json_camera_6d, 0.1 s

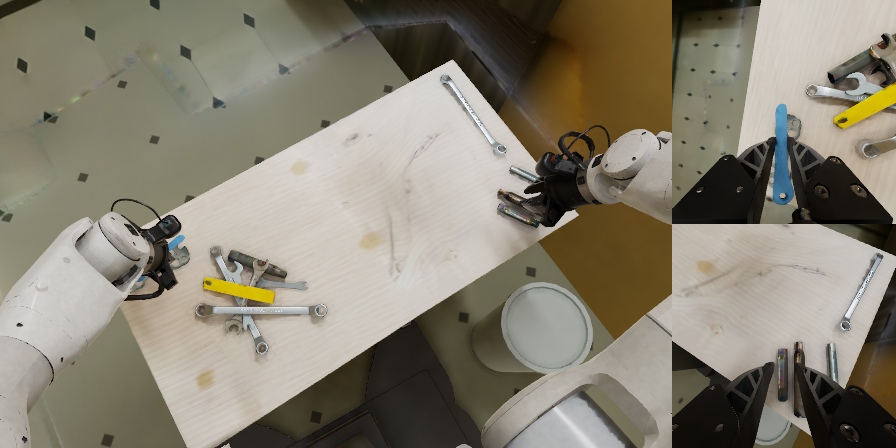R 365 -47 952, -36 12 93, 47 -83 29, 27. L -323 52 931, 0 5 100, 64 77 -4, 13. Camera 972, 0 -33 -95
{"right": {"position": [0.365, -0.047, 0.952], "rotation": [-0.805, -0.542, -0.241, 0.474, -0.833, 0.286], "gripper": 0.027}, "left": {"position": [-0.323, 0.052, 0.931], "rotation": [0.769, -0.639, 0.030, 0.640, 0.767, -0.043], "gripper": 0.013}}

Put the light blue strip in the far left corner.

{"right": {"position": [0.365, -0.047, 0.952], "rotation": [-0.805, -0.542, -0.242, 0.474, -0.833, 0.286], "gripper": 0.028}, "left": {"position": [-0.376, 0.022, 0.953], "rotation": [0.834, -0.548, 0.059, 0.550, 0.835, -0.021], "gripper": 0.000}}
